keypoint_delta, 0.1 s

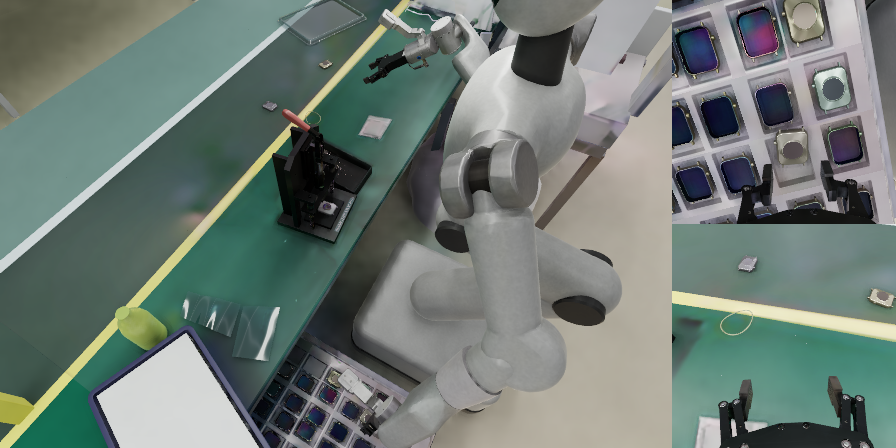R 113 754 1084, -78 59 22, 27 0 96, 71. L 99 1162 131, -14 98 13, 67 0 74, 46. Camera 1231, 0 83 55, 100 0 0

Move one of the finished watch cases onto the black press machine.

L500508497503500502497500496
